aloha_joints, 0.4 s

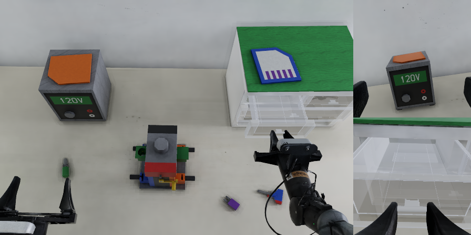R joints 8 82 -17 9 -45 -5, 354 -272 179, 96 2 -28, 2 -100 0, 28. L joints 0 2 -1 7 1 1, 187 297 262, 100 1 6, 1 -99 -12, 99. Camera 4 4 865, 51 0 -86, 1 -100 0
[-0.007, 0.027, -0.012, 0.115, 0.016, 0.019, 1.00, 0.132, 1.432, -0.292, 0.152, -0.788, -0.083, 0.29]

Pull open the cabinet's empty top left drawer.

[-0.007, 0.027, -0.012, 0.115, 0.016, 0.019, 1.00, 0.126, 1.431, -0.289, 0.132, -0.787, -0.073, 0.47]
